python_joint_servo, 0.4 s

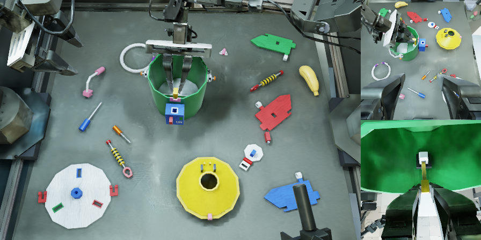R joints -23 38 -26 40 92 68, 53 31 133, -67 6 -74, -7 -100 -1, 11. L joints 5 -45 32 -4 64 5, 14 218 307, 0 -63 -77, -100 -1 0, 57. Camera -374 3 836, 44 2 -90, 3 -100 -1
right.servo_j([-0.406, 0.664, -0.454, 0.695, 1.599, 1.180])
right.gripper.move(0.011)
left.servo_j([0.094, -0.793, 0.561, -0.063, 1.110, 0.083])
left.gripper.move(0.057)

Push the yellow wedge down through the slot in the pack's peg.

right.servo_j([-0.406, 0.670, -0.445, 0.692, 1.594, 1.178])
right.gripper.move(0.000)
left.gripper.move(0.058)
